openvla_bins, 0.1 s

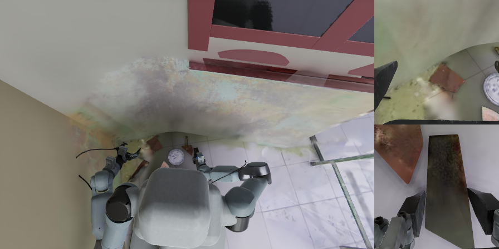R 84 265 1417, -9 -17 98, 99 -15 7, 49. L -341 133 1092, 27 -49 83, 95 30 -13, 101. Camera 1433, 1 -34 -94

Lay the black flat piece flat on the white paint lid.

128 128 128 128 127 128 92 128 128 128 128 128 128 255
